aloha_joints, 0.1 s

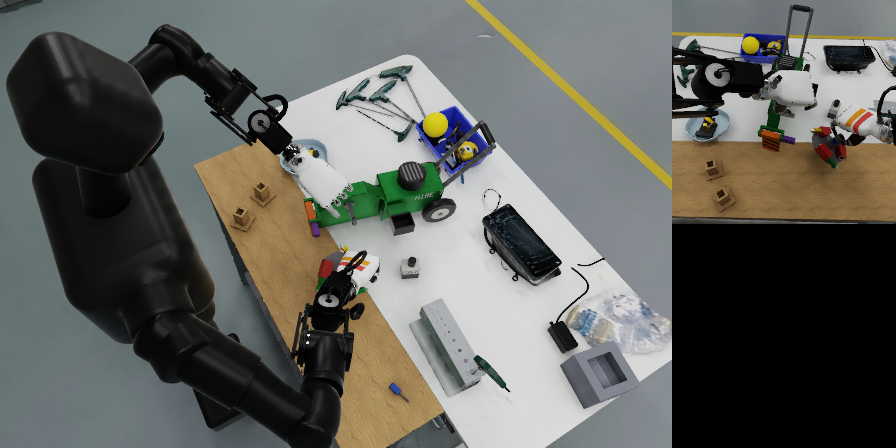R joints 41 -38 16 98 -116 5 -16, 375 -125 116, -12 35 -93, 82 57 11, 24, tips -40 128 184, -44 174 203, -47 126 145, -65 132 133, -87 137 128. L joints -80 28 8 -90 121 0 -4, 398 4 218, 6 -17 -98, 19 -97 17, 35, tips 36 104 196, 38 173 208, 41 119 149, 61 124 139, 84 127 136. Camera 92 -569 1270, 24 44 -86, 87 -49 0
[-1.392, 0.482, 0.137, -1.571, 2.118, 0.005, -0.071, 0.35, 0.036, 0.104, 0.196, 0.038, 0.173, 0.208, 0.041, 0.119, 0.149, 0.061, 0.124, 0.139, 0.084, 0.127, 0.136, 0.722, -0.666, 0.275, 1.716, -2.023, 0.095, -0.281, 0.25, -0.040, 0.128, 0.184, -0.044, 0.174, 0.203, -0.047, 0.126, 0.145, -0.065, 0.132, 0.133, -0.087, 0.137, 0.128]

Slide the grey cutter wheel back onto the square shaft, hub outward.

[-1.392, 0.482, 0.136, -1.571, 2.118, 0.005, -0.071, 0.41, 0.036, 0.104, 0.196, 0.038, 0.173, 0.208, 0.041, 0.119, 0.149, 0.061, 0.124, 0.139, 0.084, 0.127, 0.136, 0.668, -0.677, 0.330, 1.641, -1.918, -0.003, -0.202, 0.00, -0.040, 0.128, 0.184, -0.044, 0.174, 0.203, -0.047, 0.126, 0.145, -0.065, 0.132, 0.133, -0.087, 0.137, 0.128]
